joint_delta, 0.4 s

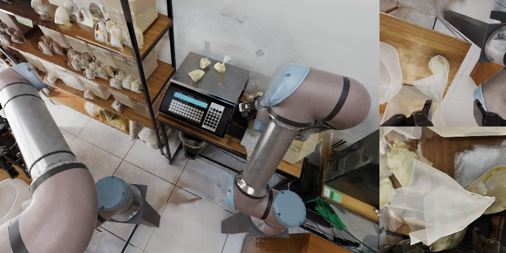R joints 74 -62 131 -179 -79 -84, 549 -268 68, 37 10 -92, -88 35 -32, 73. L joints 134 -108 113 -64 -79 -137, 22 583 373, -50 -21 -84, 4 -97 22, 60. Camera -121 35 1058, 48 2 -88, 8 -100 2

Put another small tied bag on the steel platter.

R503540493467499503460 L500500500500500500501
